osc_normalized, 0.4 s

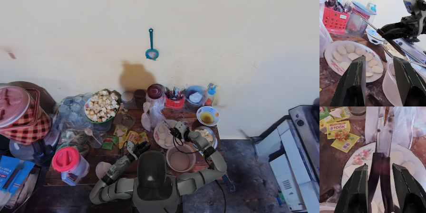R 334 -109 160, 52 67 -54, 80 -61 2, 28. L 248 46 168, 64 -77 1, -70 -57 43, 33. Camera -166 -8 1190, 55 -2 -83, -3 -100 1

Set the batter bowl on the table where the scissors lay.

[-0.054, 0.300, -0.015, -0.023, 0.050, 0.143, 1.00, -0.050, 0.150, 0.034, -0.058, -0.118, 0.191, -1.00]
